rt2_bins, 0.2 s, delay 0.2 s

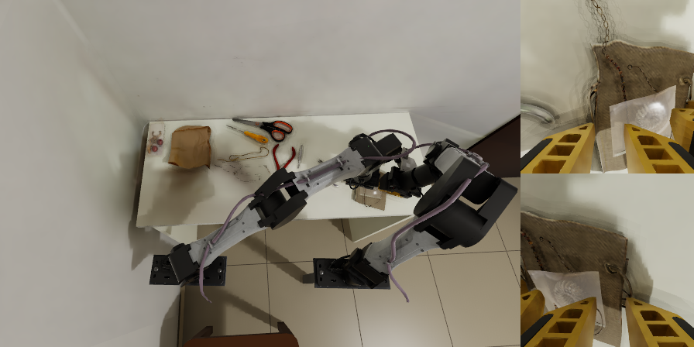R 256 -368 16, 7 27 -96, -24 -93 -28, 23. L 275 -287 20, 5 -31 -95, -28 -92 28, 24. Camera -40 38 839, 38 0 -92, 2 -100 1

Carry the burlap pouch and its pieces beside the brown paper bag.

0 128 128 128 128 128 128 195 128 128 128 128 128 128 193
